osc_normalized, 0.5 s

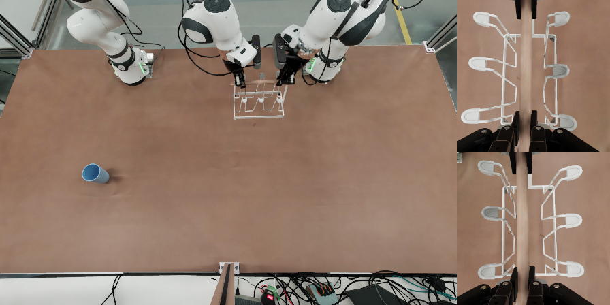R 274 69 285, 0 24 -97, 100 1 1, 16. L 269 218 289, -1 -27 -96, -100 -3 2, 16. Camera 858 28 1057, -35 -2 -94, 0 100 -2

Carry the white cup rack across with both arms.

[-0.001, 0.001, 0.002, -0.007, -0.006, 0.007, 0.99, -0.003, 0.003, 0.001, 0.000, 0.000, 0.000, 0.99]
